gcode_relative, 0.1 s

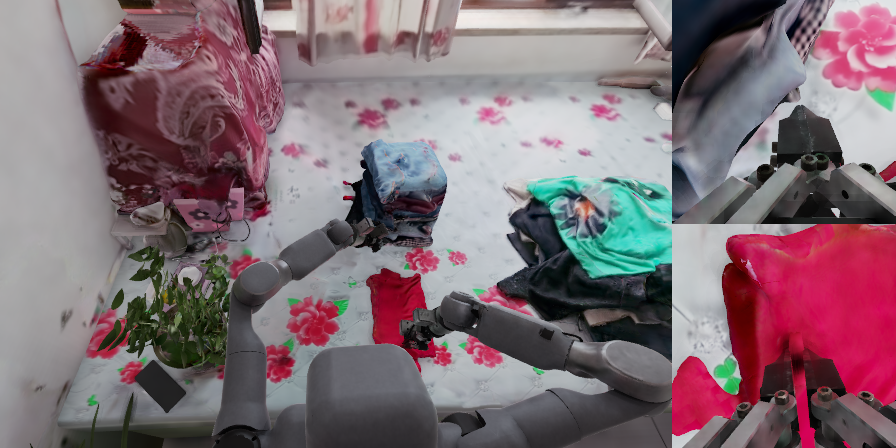R 320 -205 32, 2 33 -94, 100 -5 1, 10. L 701 -200 87, 34 -69 -64, -94 -31 -17, 0. Camera -53 47 1141, 63 -4 -78, -4 -100 1

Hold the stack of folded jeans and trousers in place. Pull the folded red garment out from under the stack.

T1 G91 G1 X-3.1 Y-1.2 Z0.7 A0.0 B0.0 C0.0 S0.0
T2 G91 G1 X0.5 Y0.1 Z0.1
